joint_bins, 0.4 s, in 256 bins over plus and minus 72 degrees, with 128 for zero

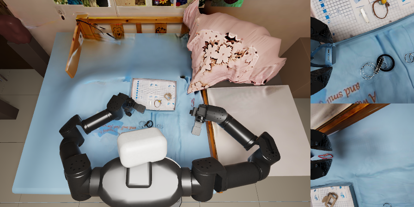R joints -45 -75 57 -117 45 -28 65, 422 -317 200, 34 -3 -94, 26 96 6, 16. L joints -52 35 -71 -97 -31 33 -78, 472 110 120, 9 -9 -99, -89 43 -12, 50. Camera -1 -46 1320, 40 -1 -91, 0 -100 1

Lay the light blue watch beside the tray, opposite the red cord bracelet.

128 128 128 128 128 128 128 47 107 129 120 166 124 59 143 120
